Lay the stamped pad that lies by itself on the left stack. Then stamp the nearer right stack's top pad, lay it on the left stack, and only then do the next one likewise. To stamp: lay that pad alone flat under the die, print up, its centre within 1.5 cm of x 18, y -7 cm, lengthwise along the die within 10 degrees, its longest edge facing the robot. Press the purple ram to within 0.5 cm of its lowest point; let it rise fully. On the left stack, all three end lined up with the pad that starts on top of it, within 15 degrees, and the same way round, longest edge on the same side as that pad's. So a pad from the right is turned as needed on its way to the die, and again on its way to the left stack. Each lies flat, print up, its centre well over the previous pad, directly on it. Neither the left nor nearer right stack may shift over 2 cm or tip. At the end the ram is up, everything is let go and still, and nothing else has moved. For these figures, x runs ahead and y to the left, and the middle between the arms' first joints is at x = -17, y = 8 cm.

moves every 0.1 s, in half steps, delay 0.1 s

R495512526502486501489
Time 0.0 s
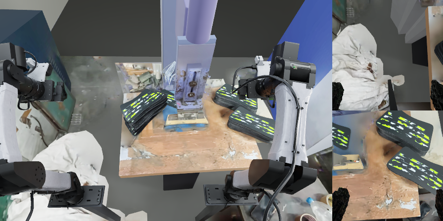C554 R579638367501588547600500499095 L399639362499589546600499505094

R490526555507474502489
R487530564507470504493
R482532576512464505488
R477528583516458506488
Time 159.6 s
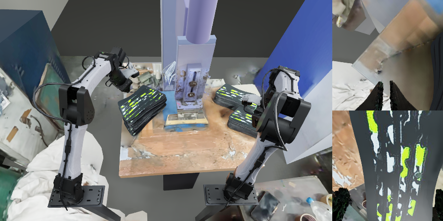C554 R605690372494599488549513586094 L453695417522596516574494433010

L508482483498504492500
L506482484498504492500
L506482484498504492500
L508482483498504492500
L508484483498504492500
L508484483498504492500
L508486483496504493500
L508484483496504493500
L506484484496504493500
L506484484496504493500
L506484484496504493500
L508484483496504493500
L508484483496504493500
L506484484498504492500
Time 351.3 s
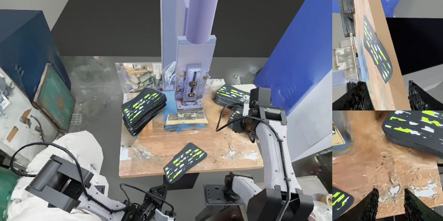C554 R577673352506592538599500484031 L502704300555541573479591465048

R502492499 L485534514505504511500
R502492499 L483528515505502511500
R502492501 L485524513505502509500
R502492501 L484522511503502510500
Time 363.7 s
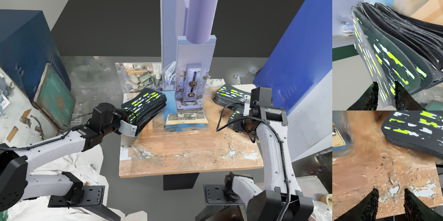C554 R577672352507592539599500483031 L461683373539556573472583452020

L485490461
L480480452498502499506
L474484445496500499506
L471476440494500502507
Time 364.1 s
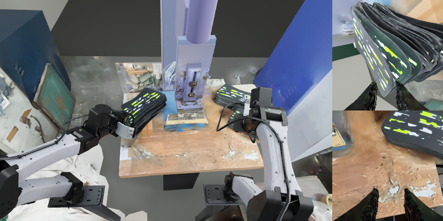C554 R577672352507592539599500483031 L458679369539555574472584453026

L470470436492500502500
L477482440486490494505
L486498448481480484500
L492506457477470475500
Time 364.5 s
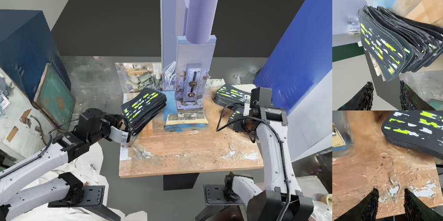C554 R577672352507592539599500483031 L456675361541554573475584451032

L488506466477462469500
L486504471478458467505
L484504473478456465505
L485506475478454465505
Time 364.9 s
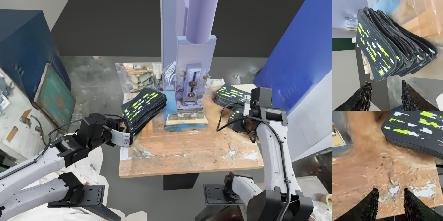C554 R577672352507592539599500483031 L457675356540555573492581443035

L485506477478454465500
L484506480480452464500
L484502481479452462500
L484500481481452462505
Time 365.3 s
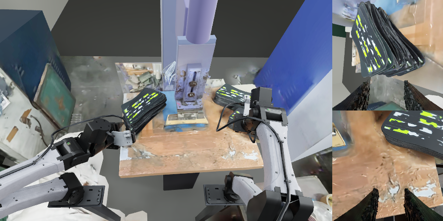C554 R577672352507592539599500483031 L459676352536557574519573434039

L484498481481452462505
L484494481481452462505
L484492481482452464500
L485488483484450463500
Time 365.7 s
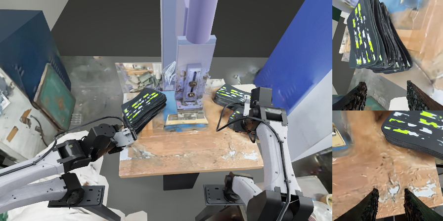C554 R577672352507592539599500483031 L459678349532559574542561433046

L487482485485450461500
L490480486485450461505
L488480487485450461505
L487480485485452463505
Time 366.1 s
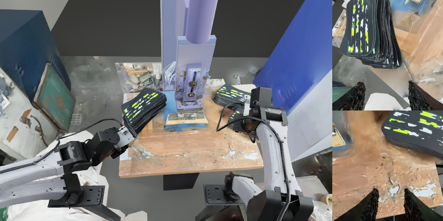C554 R577672352507592539599500483031 L460679346529561574561548437049

L487482485485452463500
L487482485485452463500
L487482485485450463500
L486482487486452464506
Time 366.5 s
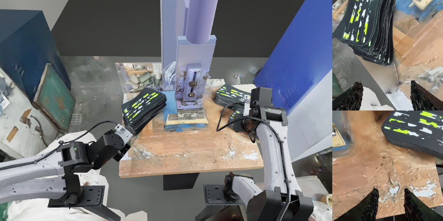C554 R577672352507592539599500483031 L461679342526563573581527448053

L486482487487454466506
L483482492491462475500
L485482490491464475500
L485482490491462475500
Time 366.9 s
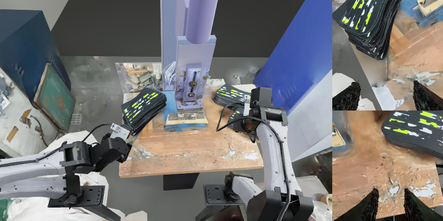C554 R577672352507592539599500483031 L461679339524565572590512459058

L485482492494466479500
L485482498499474488500
L482482501503482495500
L483480505504488499500
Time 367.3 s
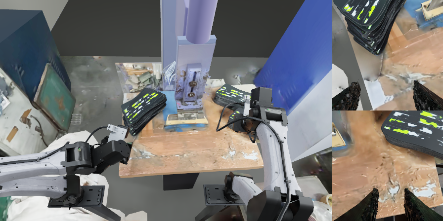C554 R577672352507592539599500483031 L461679337522567571595500470058

L485478504504490501500
L485478506505492503500
L485478506505492503500
L485480504505494503500
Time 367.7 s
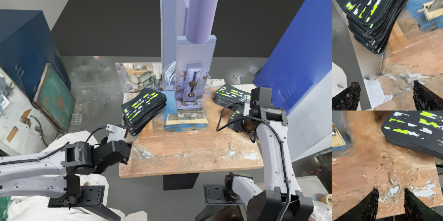C554 R577672352507592539599500483031 L461679337522567571596499471058

L485480504505494503500
L485480504505494503500
L485480504505494503500
L485480504505494503500
L487482506507494502500
L489486505505494503500
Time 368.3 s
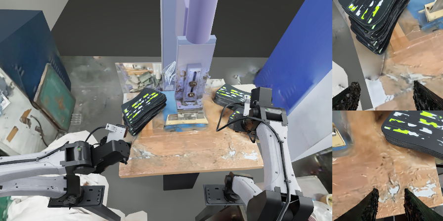C554 R577672352507592539599500483031 L460678338520566572596501472058

L492492502
L496494501
L498496501
L499496498
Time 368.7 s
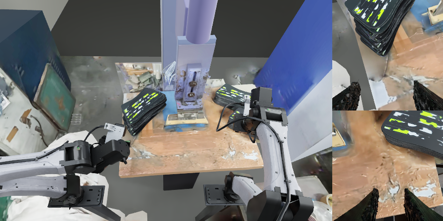C554 R577672352507592539599500483031 L459677338519566573597501474058

L500496500
L500496500
hold
hold
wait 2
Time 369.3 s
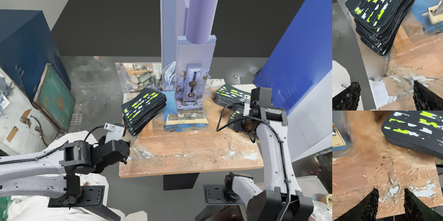C554 R577672352507592539599500483031 L459677338519566573597501474058

hold
hold
hold
hold
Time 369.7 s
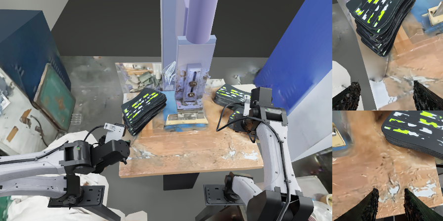C554 R577672352507592539599500483031 L459676338518565573597502474058

hold
hold
hold
hold
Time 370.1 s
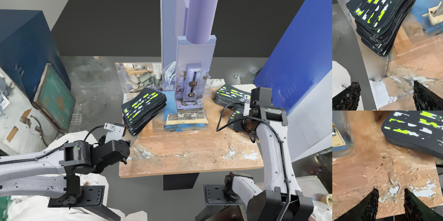C554 R577672352507592539599500483031 L459676338518565573597502474058

hold
hold
hold
hold
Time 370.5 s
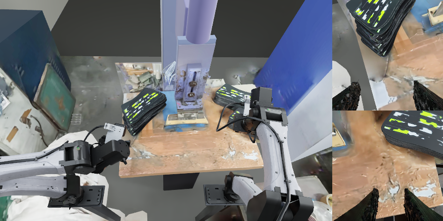C554 R577672352507592539599500483031 L459676338518565573597502474058

hold
hold
hold
hold
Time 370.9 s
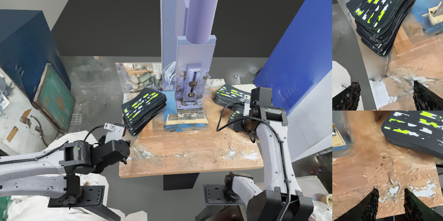C554 R577672352507592539599500483031 L459676338518565573597502474058

done
